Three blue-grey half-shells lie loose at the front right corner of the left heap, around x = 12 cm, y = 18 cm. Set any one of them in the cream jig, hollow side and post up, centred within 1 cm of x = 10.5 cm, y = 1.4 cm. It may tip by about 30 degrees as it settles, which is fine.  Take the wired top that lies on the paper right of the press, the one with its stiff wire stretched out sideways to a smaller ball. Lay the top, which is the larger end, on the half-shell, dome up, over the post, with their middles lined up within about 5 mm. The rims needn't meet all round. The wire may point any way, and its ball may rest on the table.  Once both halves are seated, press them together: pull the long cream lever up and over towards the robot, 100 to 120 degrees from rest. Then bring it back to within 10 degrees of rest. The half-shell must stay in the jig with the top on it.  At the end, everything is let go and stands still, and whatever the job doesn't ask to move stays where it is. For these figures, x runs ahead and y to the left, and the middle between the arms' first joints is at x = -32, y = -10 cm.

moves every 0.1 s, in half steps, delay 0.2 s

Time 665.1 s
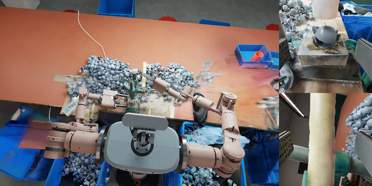C560 R513751427414491550502598520081e637726350 L481796397597525498499499400082e407775329

R535472481
R552446472
R562434471
R562430471
R538460487
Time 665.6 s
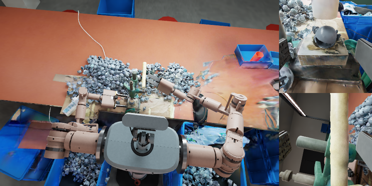C560 R524740419413491549501598520081e648722345 L481796397597525498499499400082e407775329

R514490500
hold
hold
hold
hold
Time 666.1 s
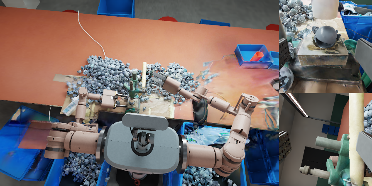C560 R528736419414490549501598521081e655717343 L481796397597525498499499400082e407775329

hold
hold
hold
hold
hold
